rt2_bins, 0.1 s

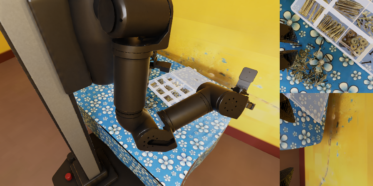R 488 -341 120, 78 21 -59, 28 -96 3, 92. L 225 22 38, 1 -1 -100, -81 -58 0, 12. Camera -205 -534 697, 42 59 -69, 81 -58 0

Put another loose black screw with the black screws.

0 128 128 128 128 128 128 0 128 129 128 130 129 127 224
